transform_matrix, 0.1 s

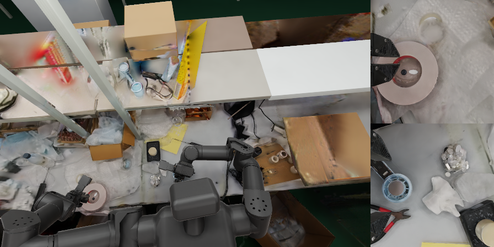R 260 57 101, 8 17 -98, 93 -37 1, 81. L 179 601 139, 21 18 -96, -46 -85 -26, 13. Camera 51 12 1289, 42 -2 -91, -9 -100 -2
right matrix: 0.359 0.930 0.075 0.260 0.915 -0.367 0.166 0.057 0.182 0.009 -0.983 0.101; gripper: 0.081
left matrix: 0.864 -0.460 0.206 0.179 -0.496 -0.849 0.181 0.601 0.092 -0.259 -0.962 0.139; gripper: 0.013

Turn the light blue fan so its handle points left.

right matrix: 0.360 0.930 0.067 0.259 0.915 -0.366 0.167 0.059 0.180 0.001 -0.984 0.076; gripper: 0.082
left matrix: 0.864 -0.460 0.207 0.179 -0.496 -0.849 0.181 0.601 0.093 -0.259 -0.961 0.139
